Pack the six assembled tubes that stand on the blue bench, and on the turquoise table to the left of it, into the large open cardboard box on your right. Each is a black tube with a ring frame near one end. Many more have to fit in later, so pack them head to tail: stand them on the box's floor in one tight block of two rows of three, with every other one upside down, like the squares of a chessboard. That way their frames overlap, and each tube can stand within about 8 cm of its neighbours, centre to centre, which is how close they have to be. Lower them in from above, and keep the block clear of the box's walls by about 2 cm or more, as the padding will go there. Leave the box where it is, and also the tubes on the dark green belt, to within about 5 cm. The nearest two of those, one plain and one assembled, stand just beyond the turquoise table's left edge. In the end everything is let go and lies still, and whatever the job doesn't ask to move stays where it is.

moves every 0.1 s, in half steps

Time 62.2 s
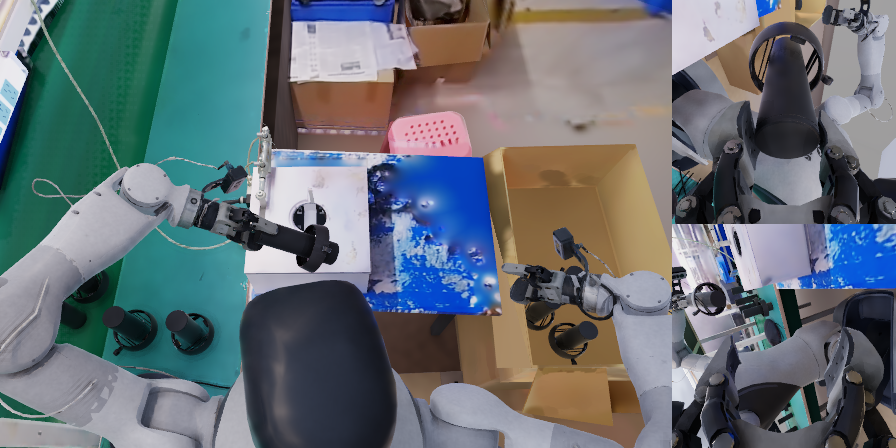C563 R584733338417543536538590479081e615682245 L470707349588547490547412497052e390648288

R384410505522474554500 L630512494494512458490
R384408505524474555500 L631514492493510457490
R383412502524472555500 L631516492492510458490
R390436504517478539500 L615516492491510463490
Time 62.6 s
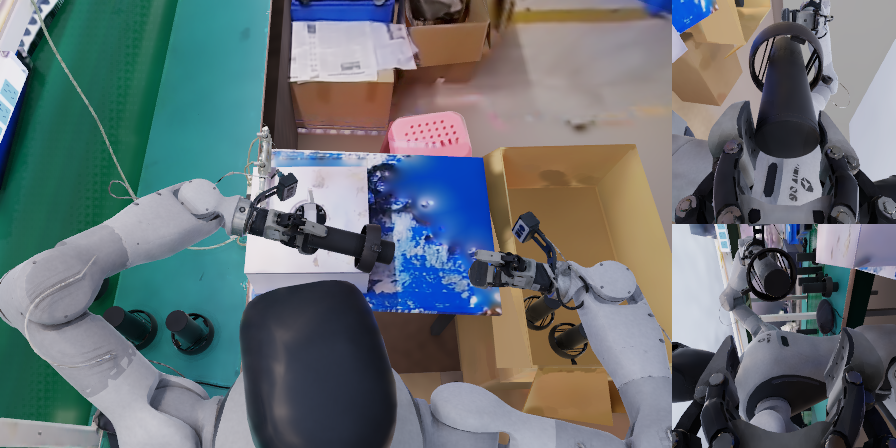C563 R561716339403504524504600498081e620692249 L496709348597519483519402498052e395656305

R395460507509486524500 L600514495494508467490e539560580
R423478506505494512500 L567510499497504477490
R447490504 L544504500497504485490
R476498502 L520498505500502493490
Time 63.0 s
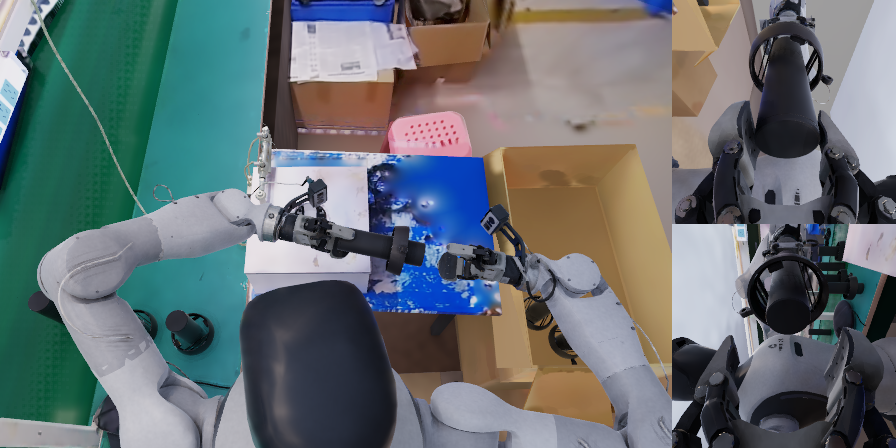C563 R548712340402496520496600501081e621697252 L508711348598504479504400500052e401664315

R491500499e499492506 L508498502
Re498490503
hold
hold
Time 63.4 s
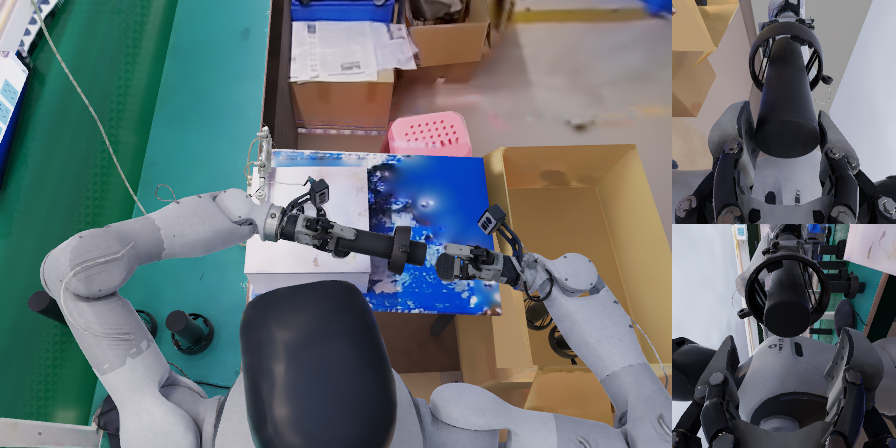C563 R547712340402496520496600501081e621697253 L508711348598504479504400500052e401664316

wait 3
R488502500
R476502502
R451500504
R435500509
